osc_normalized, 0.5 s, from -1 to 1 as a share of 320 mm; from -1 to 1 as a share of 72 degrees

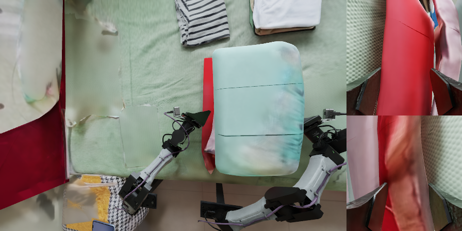R 487 -506 52, 80 57 -20, -1 -32 -95, 61. L 508 -147 79, 84 -50 -20, -1 -38 93, 75. Camera 461 -193 855, 4 26 -97, 1 -97 -26

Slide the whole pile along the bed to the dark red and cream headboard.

[0.002, 0.225, 0.028, -0.022, -0.012, 0.011, -0.29, -0.038, 0.122, 0.080, -0.017, -0.025, -0.044, -0.68]
